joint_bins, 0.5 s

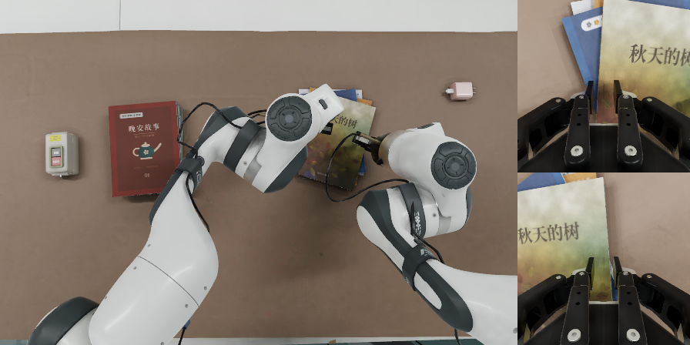R joints 25 14 -13 -126 4 157 35, 613 -265 43, 30 5 -95, -37 -91 -17, 26. L joints -41 50 -1 -64 -2 133 -25, 664 -111 43, 21 -21 -95, -24 -96 16, 26. Camera 455 11 861, 11 0 -99, -1 -100 0

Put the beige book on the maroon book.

127 130 129 125 130 134 125 76 128 127 128 121 127 135 126 76
